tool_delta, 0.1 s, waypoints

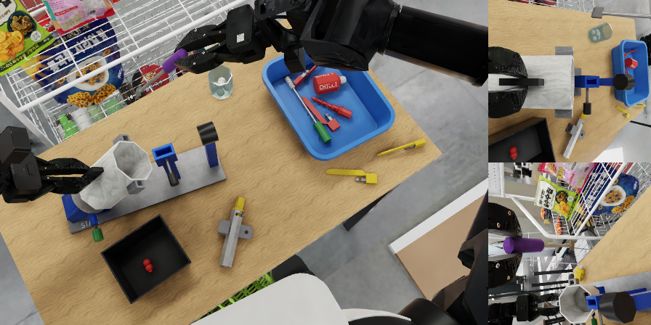R -117 746 477, -88 47 -1, 2 0 -100, 22. L -311 893 294, 65 72 25, 35 0 -94, 10. Camera 1077, 0 94 34, 100 0 0

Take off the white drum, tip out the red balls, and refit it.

R500499500499500500478 L516499493501500500490
